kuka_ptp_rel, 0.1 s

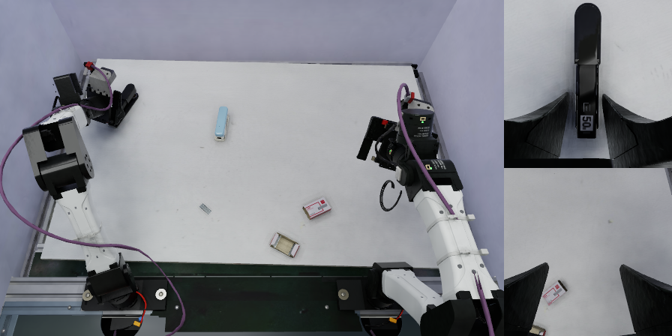R joints 1 59 55 -37 7 16, 293 -312 205, 76 -11 -64, -24 -96 -12, 94. L joints 19 130 91 -5 33 26, 551 425 30, 75 -30 -59, -36 -93 1, 43. Camera -175 12 948, 49 -1 -87, 0 -100 1

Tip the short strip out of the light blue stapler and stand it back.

R: PTP_REL {A1 -2.00, A2 0.99, A3 0.13, A4 0.00, A5 -1.38, A6 -1.71}
L: PTP_REL {A1 0.00, A2 -0.72, A3 0.01, A4 -0.06, A5 0.03, A6 0.00}
L: GRIP(42.6)
